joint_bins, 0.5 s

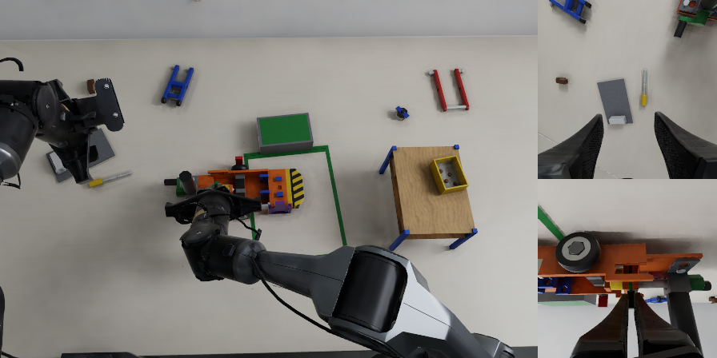R joints 66 130 -88 -59 48 -76, 329 94 61, 71 3 -70, -4 100 0, 7. L joints 0 99 -74 3 57 70, 378 302 179, 30 4 -95, -90 -31 -30, 54. Camera 3 3 850, 41 -1 -91, -2 -100 0

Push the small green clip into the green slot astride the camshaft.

128 128 126 131 129 126 55 128 128 128 128 128 128 136
